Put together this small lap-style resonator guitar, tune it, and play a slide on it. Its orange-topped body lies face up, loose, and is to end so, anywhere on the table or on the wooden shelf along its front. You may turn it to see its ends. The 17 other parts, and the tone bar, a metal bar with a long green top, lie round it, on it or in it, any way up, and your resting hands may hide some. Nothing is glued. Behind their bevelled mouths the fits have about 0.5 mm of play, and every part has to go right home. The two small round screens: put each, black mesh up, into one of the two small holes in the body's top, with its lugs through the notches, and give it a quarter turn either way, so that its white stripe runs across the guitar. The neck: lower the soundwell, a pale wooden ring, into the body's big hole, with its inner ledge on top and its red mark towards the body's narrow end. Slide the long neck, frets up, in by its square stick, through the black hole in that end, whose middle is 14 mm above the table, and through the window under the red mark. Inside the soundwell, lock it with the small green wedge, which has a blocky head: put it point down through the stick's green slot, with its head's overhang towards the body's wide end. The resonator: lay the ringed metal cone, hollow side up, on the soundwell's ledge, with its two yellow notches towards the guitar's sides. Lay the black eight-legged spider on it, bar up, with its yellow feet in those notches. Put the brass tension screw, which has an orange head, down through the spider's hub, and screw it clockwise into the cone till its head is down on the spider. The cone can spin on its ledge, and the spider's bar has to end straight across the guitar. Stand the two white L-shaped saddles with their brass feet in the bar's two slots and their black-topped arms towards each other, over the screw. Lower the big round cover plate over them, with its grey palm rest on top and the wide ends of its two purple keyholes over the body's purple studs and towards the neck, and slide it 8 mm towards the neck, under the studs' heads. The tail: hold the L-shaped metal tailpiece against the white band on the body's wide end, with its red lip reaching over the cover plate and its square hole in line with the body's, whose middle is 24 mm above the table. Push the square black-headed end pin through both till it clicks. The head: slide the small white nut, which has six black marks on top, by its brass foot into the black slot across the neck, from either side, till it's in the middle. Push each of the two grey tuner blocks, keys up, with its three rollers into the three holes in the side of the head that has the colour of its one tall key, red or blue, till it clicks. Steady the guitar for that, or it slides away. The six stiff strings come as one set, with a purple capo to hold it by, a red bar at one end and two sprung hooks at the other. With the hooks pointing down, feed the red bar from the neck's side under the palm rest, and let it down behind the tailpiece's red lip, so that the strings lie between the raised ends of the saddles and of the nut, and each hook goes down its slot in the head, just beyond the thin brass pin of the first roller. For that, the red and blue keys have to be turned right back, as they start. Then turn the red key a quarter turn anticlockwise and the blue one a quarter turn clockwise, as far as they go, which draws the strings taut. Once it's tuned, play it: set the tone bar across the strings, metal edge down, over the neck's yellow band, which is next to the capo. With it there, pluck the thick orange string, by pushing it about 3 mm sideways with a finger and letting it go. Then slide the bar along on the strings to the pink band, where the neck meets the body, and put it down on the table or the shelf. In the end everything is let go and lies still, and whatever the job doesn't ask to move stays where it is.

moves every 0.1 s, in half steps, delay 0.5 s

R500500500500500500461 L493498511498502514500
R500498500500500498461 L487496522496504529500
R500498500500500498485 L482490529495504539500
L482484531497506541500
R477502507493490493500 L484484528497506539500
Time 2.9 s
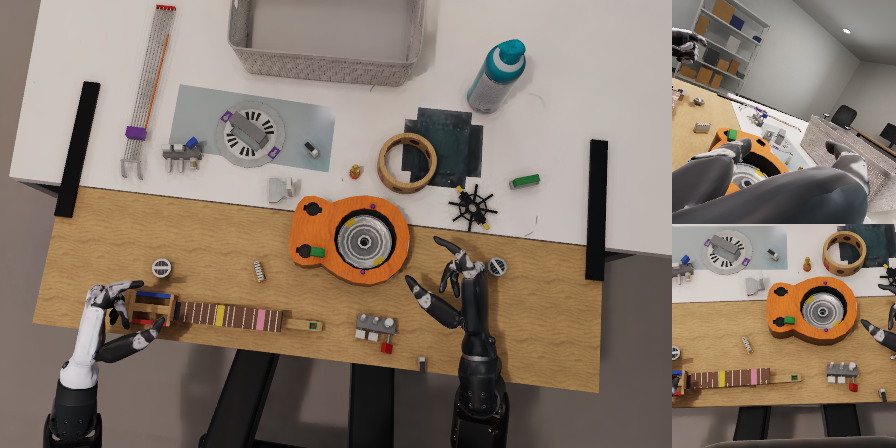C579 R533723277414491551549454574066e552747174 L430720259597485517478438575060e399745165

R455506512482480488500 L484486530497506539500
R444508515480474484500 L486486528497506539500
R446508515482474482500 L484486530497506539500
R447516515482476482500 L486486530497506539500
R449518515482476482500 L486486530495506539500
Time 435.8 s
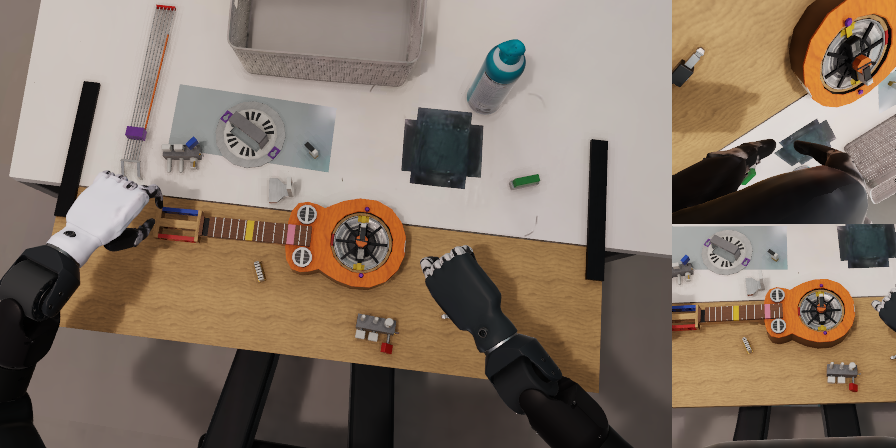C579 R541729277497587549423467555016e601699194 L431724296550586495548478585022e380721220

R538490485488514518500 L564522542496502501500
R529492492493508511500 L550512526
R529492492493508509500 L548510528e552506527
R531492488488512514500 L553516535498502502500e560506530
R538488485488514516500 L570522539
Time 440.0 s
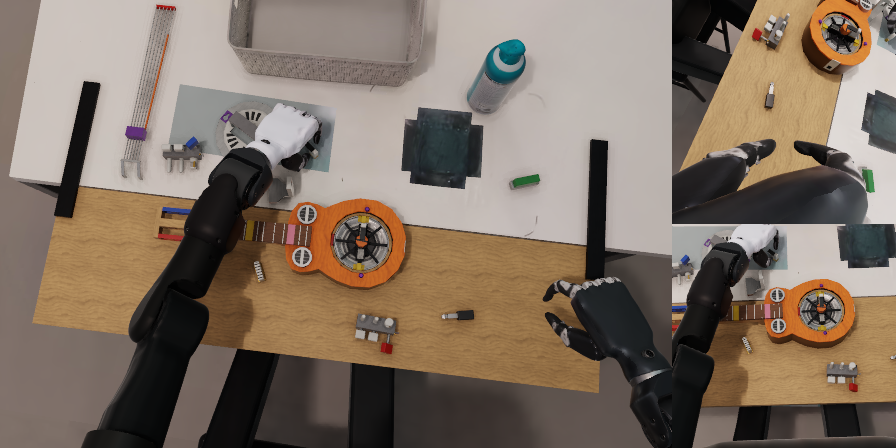C579 R576718260449585512482475595017e611676170 L490753332546587481552491585022e443708253

hold
hold
hold
L500500500500502500475
L500500500500500500475
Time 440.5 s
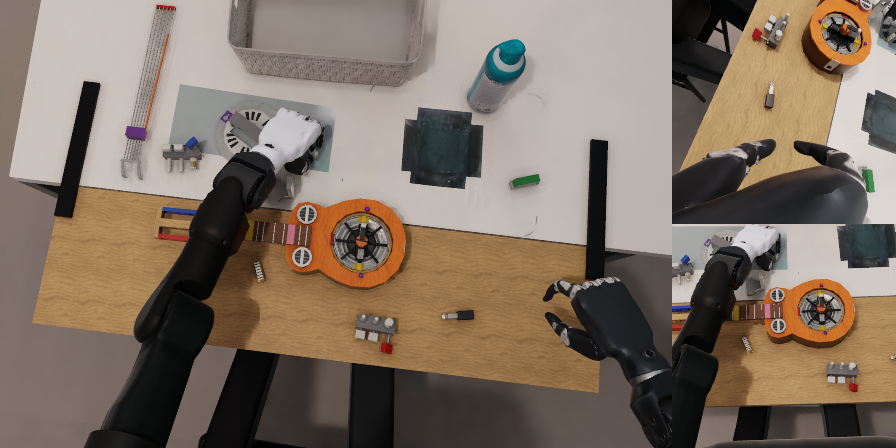C579 R576718260449585512482475595017e611676170 L492756331545587480552492585022e445707253

L500500500500500500494
hold
hold
hold
L500492500
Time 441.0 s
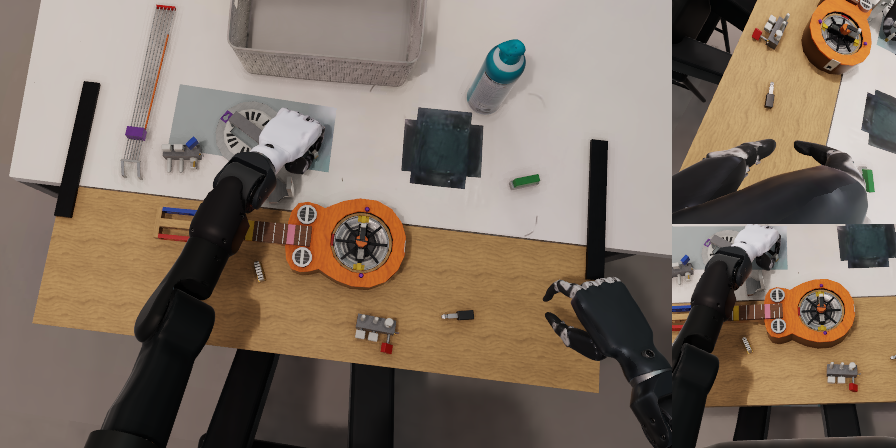C579 R576718260449585512482475595017e611676170 L492756331545587480553492585008e445707253

L500484500
L500464500
L496450503
L495464505
L495484505
L496498501
L496500501
hold
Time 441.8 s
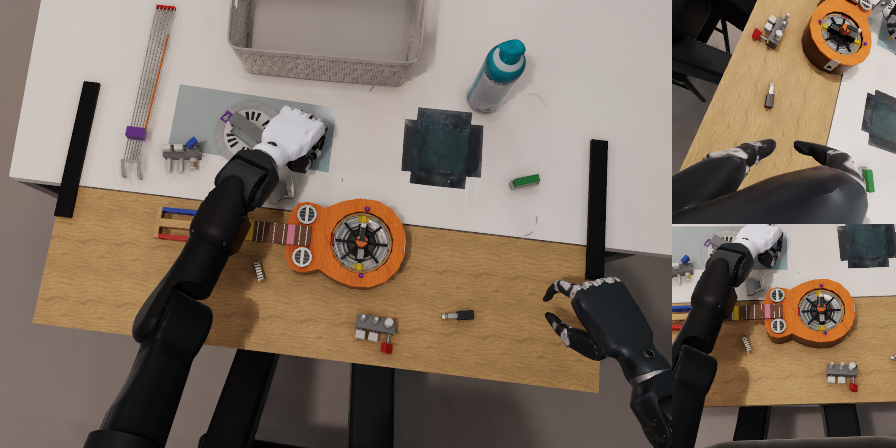C579 R576718260449585512482475595017e611676170 L493752331544587480554492584008e444708253

hold
hold
hold
hold
hold
L508480483500508500496
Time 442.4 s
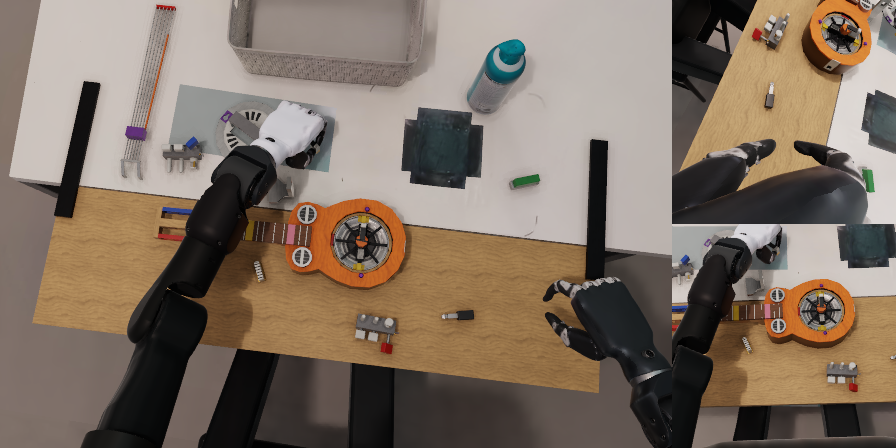C579 R576718260449585512482475595017e611676170 L492748331545587480554491584008e442708253

L514458466500516500496
L522460449502528500496
L526476438504532499496
L518494449502526502496
L519500445500526502496
L522496439500532502496
L522494449502526502496
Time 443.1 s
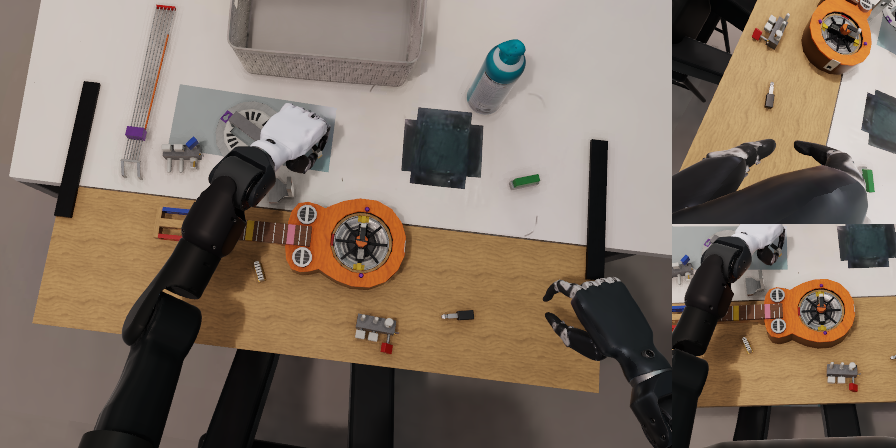C579 R576718260449585512482475595017e611676170 L494744327544587476559492580008e439710252

L522494449502526502496e478500501
L524494438500532500496e474496503
L514496452503526504496
L516494452503526504496
L524492440502532502496
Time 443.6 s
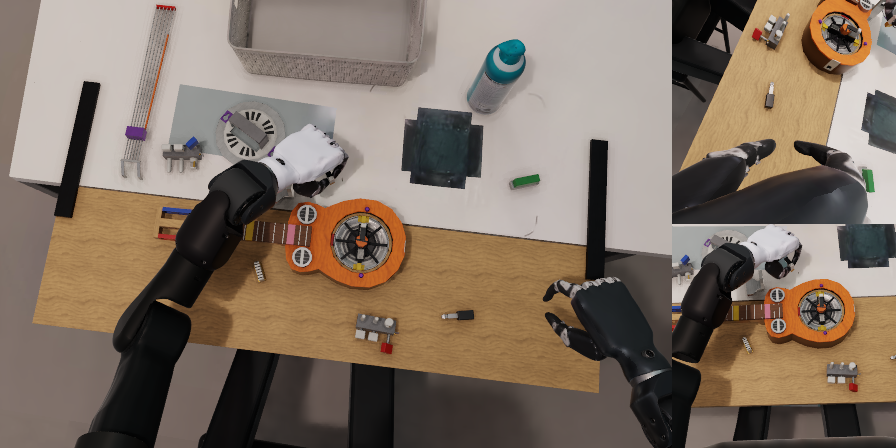C579 R576718260449585512482475595017e611676170 L500740313537587467577492564008e435714250

L522494449502526502496
L520496455502522502496e485484510
L519496457500522500496e483478512
L513498464504520503496
L511494472504516501496
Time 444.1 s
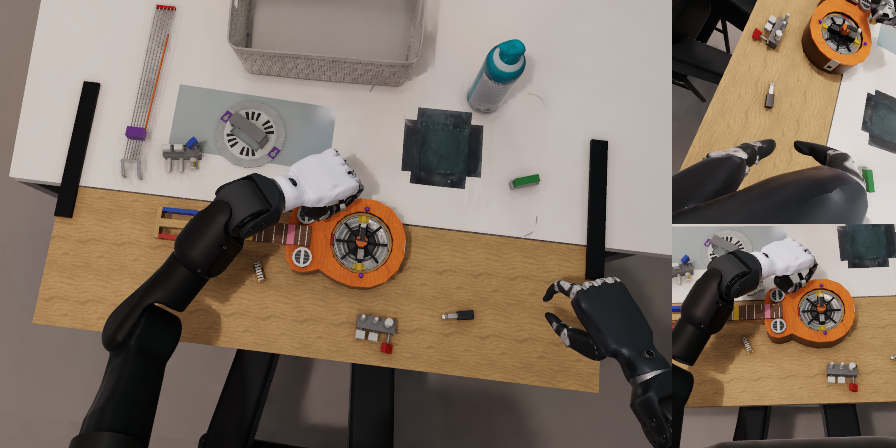C579 R576718260449585512482475595017e611676170 L505738300528587460589492545008e431714250

L511496478502512500496
L510502483502510500496e491480511
L508506485500510500496e490478513
L503510490503508504496
L503508492502506502496
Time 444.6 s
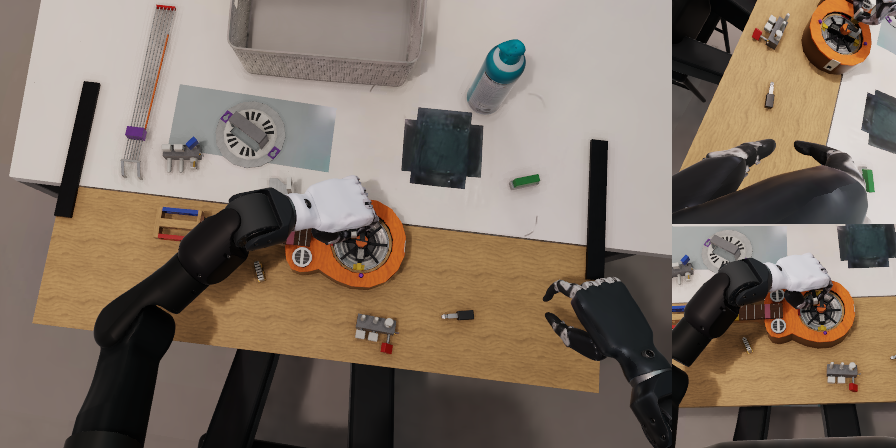C579 R576718260449585512482475595017e611676170 L509738290520587456596493528008e429712251

L507508489502506500496
L506508487502506500496e493484509
L507506489e491478511
L500506498
L499498504
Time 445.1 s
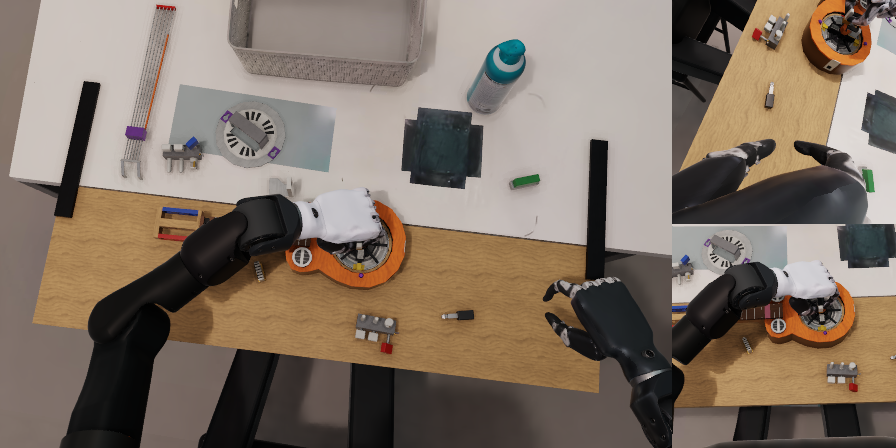C579 R576718260449585512482475595017e611676170 L511739285517587454597493521008e428710253

L500496502
hold
hold
L502504500500504500496
L502510500
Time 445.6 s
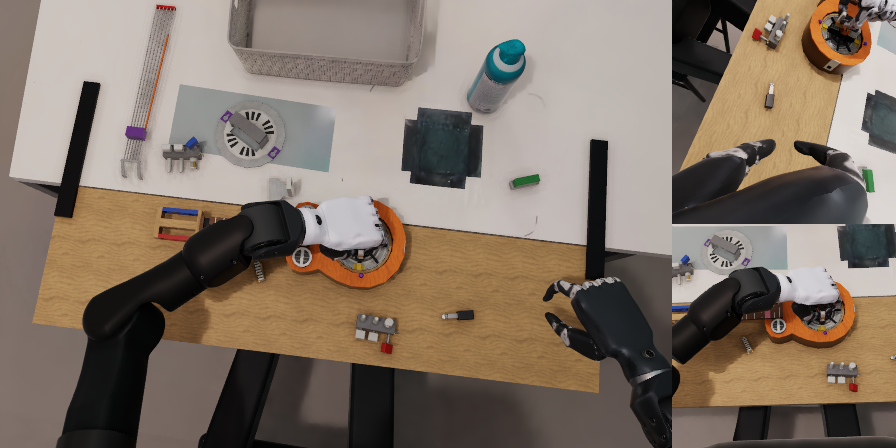C579 R576718260449585512482475595017e611676170 L512741283515588454598493518008e427708254

L502516498502506502496
L500514498e497486506
L500508498e497484508
hold
L497500504
hold
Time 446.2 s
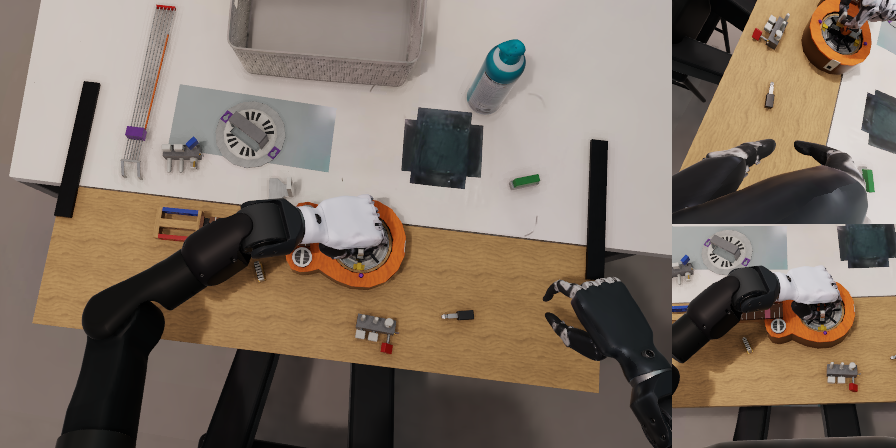C579 R576718260449585512482475595017e611676170 L512741283514588454598492516008e427708254

hold
L500504500498498500496
L500508500
L500512498
L500512498
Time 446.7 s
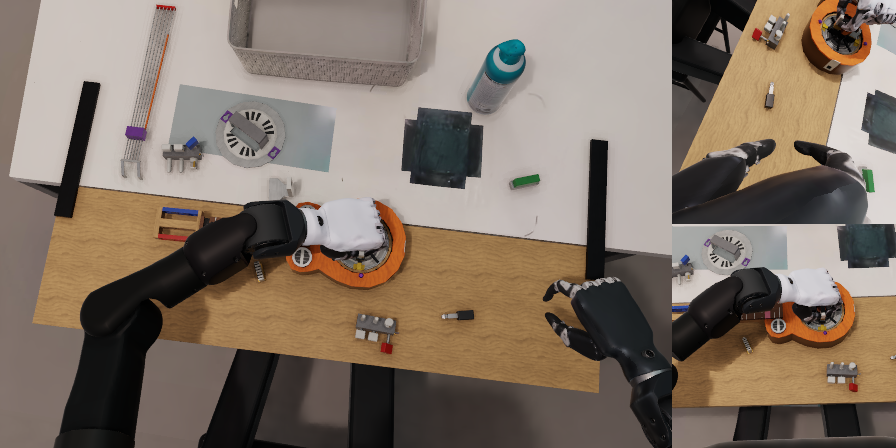C579 R576718260449585512482475595017e611676170 L512742283513588455599493514008e427706255

L498512498e495486507
L498514498e495482509
L496516501
L498518500
L498518500
L498518498
L498518498
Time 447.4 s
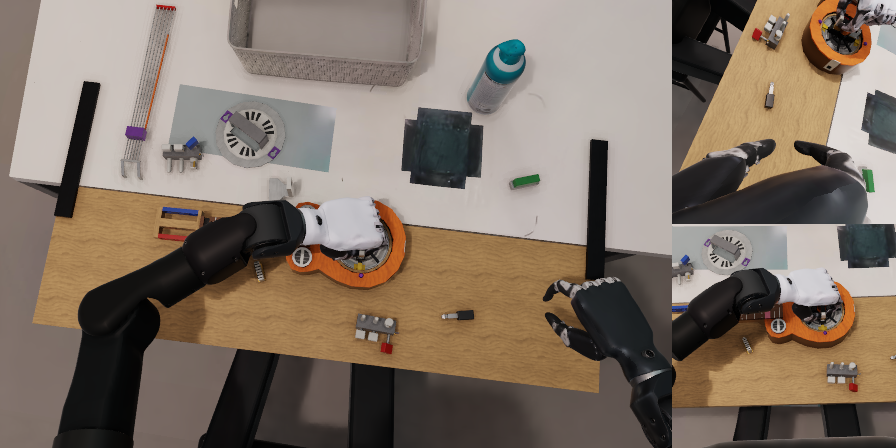C579 R576718260449585512482475595017e611676170 L512742283515588454598491515008e427705255

L498518498
L496518499
L496516499
L498518498
L498518498
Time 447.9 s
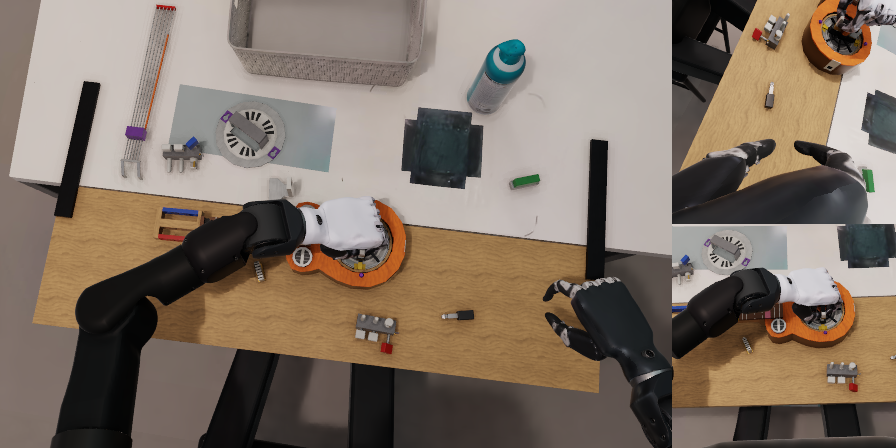C579 R576718260449585512482475595017e611676170 L512743283515588455598491515008e426703256

L500508498
L502498498
L500496498
L498498498
hold
Le497488504
Le497488504
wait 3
L500504500500496500496
